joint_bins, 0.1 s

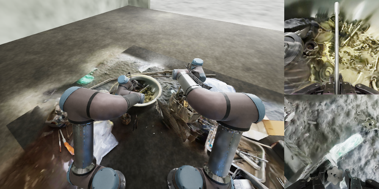R joints -59 -120 -80 -68 94 105, 675 -380 130, 2 6 -100, 95 -33 0, 42. L joints 108 -59 102 -153 -101 -153, 683 71 56, 27 -28 -92, -72 -70 0, 10. Camera -57 27 911, 66 -2 -75, -3 -100 0

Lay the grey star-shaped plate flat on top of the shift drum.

128 128 128 128 128 127 8 128 128 128 128 128 128 0
